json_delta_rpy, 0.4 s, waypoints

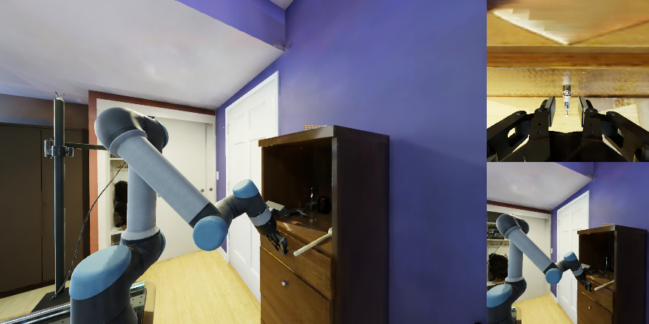R 530 -102 168, 54 -1 -84, 0 -100 1, 30. Camera 120 -539 497, 50 87 0, 87 -50 0

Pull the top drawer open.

{"arm": {"position": {"x": 9.4, "y": 0.2, "z": -15.9}, "rotation": {"roll": 0.2, "pitch": 0.4, "yaw": 0.0}, "grip": 0.00}}
